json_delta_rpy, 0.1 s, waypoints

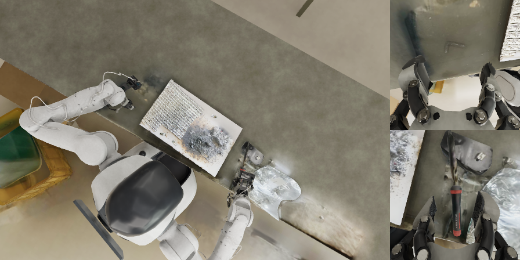R 395 -270 93, 60 39 -70, 54 -84 0, 64. L 170 418 100, 4 0 -100, 8 -100 1, 87. Camera 280 8 1463, 5 5 -100, 77 -64 1

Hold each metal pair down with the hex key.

{"right": {"position": {"x": -0.9, "y": -1.1, "z": -3.4}, "rotation": {"roll": -0.1, "pitch": 0.2, "yaw": 0.2}}, "left": {"position": {"x": -5.8, "y": 3.5, "z": -2.3}, "rotation": {"roll": 0.0, "pitch": 0.8, "yaw": 0.0}, "grip": 0.71}}
